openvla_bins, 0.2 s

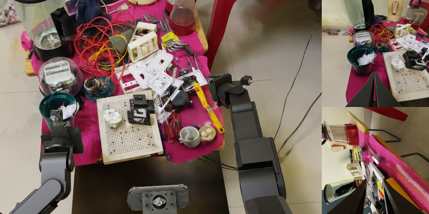R 173 -90 1305, -43 -40 81, 21 82 52, 31. L -260 51 1046, -5 -52 85, 100 -5 3, 2. Camera 1094, 0 -57 -83

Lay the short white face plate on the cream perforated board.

125 127 133 128 128 128 78 128 128 128 128 128 128 6
